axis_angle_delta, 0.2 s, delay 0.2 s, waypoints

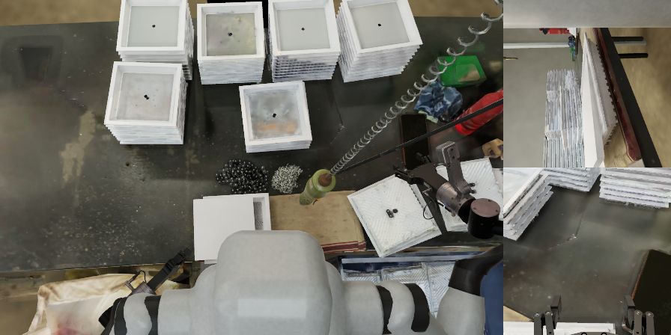R 362 -428 162, 74 33 -59, 39 -92 -2, 71. L 153 209 55, 69 -72 -12, -8 9 -99, 3. Camera 45 30 1207, 30 -2 -96, -4 -100 0

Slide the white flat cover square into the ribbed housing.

left position: 2.5 0.1 0.3; rotation: 0.73 0.63 -0.28 7.0; gripper: 0.2
